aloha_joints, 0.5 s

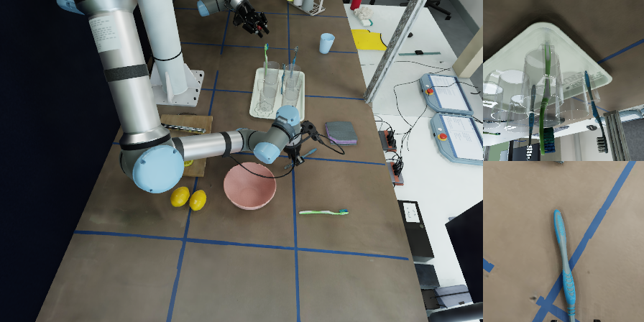R joints 53 -75 80 -48 117 26, 585 -440 34, 22 13 -97, 50 -87 0, 38. L joints -20 -96 -107 -163 -66 153, 435 187 214, 68 -57 -47, 67 74 7, 42. Camera 403 -1121 985, -3 57 -82, 100 7 1
[-0.351, -1.670, -1.872, -2.844, -1.161, 2.677, 0.48, 0.921, -1.305, 1.401, -0.839, 2.042, 0.451, 0.43]

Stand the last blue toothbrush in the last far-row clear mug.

[-0.351, -1.670, -1.872, -2.844, -1.160, 2.677, 0.48, 0.912, -1.305, 1.388, -0.823, 2.033, 0.465, 0.42]
